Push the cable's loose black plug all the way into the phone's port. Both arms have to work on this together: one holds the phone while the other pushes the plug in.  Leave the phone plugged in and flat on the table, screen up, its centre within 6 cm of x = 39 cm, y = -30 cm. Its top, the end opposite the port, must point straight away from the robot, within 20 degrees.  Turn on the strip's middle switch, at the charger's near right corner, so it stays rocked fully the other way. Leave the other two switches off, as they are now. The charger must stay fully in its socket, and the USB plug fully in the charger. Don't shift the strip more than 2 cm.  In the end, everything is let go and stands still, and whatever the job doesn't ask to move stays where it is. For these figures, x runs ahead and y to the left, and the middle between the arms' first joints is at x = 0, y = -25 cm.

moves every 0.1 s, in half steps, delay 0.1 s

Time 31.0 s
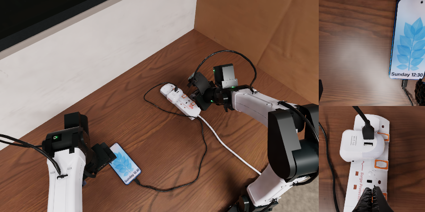C560 R529674366450573546566498575000 L444669291500600499576501566089

R494516508493488505500 L500504500
R495516506493488505500 L500504500
R495516506493490505500
R495516503493490505500
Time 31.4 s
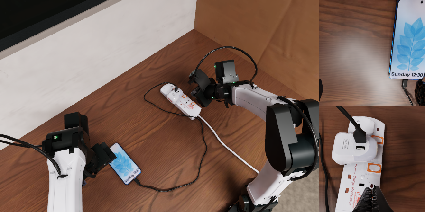C560 R530674369450574545565497576000 L444669291500600499576501566089

R491518498492490506500
R490518494492490506500
R488518490492492506500
R488516490494492508500
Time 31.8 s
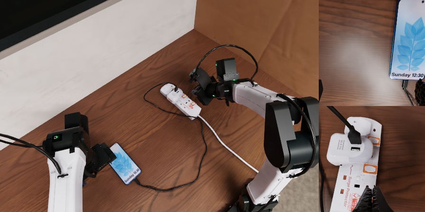C560 R530675370449574545564497577000 L444670291500600498576501566089

R488516490492492506500
R488516490492492506500
R489514491495494503500
R494508495
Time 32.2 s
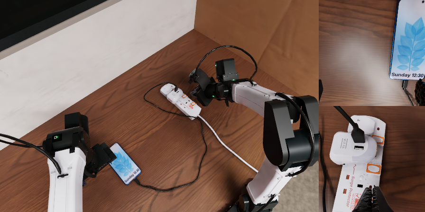C560 R529676369447574542562501578000 L444670291500600498575501566089

R495502496
R497504497
hold
hold
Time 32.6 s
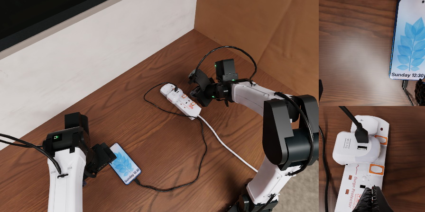C560 R529676369446573541561501579000 L444670291500600498575501566089

hold
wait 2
R487514510
R479526519
R479526524
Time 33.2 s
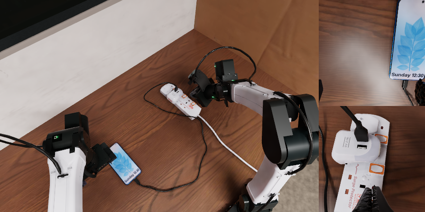C560 R528679369446574540561502579000 L444670291500600498575501566089

R476520522
R478512523
R482510524
R486510520
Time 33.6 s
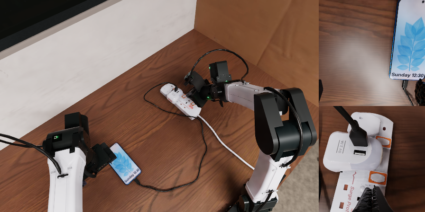C560 R525683372445574539560502580000 L444670291500600498575501566089

R489506517
R490506515
R491508516
R493512515
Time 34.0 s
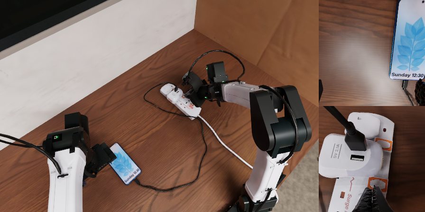C560 R524685373445574539560502580000 L444670291500600498575501566089

R494510513
R494504510
R495498509
R495494509
